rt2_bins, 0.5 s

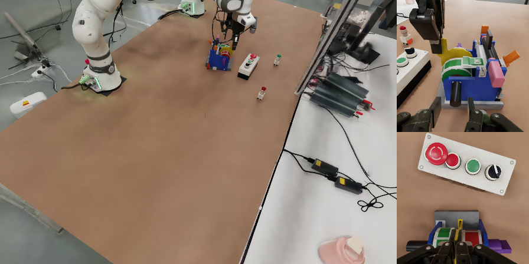R 532 -1 137, 1 2 -100, 31 -95 -2, 5. L 453 107 124, 24 -79 -56, -95 -30 1, 40. Camera 859 -1163 863, -24 55 -80, 88 47 6

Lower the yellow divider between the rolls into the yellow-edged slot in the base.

0 128 128 125 128 128 128 255 128 128 128 128 128 128 139
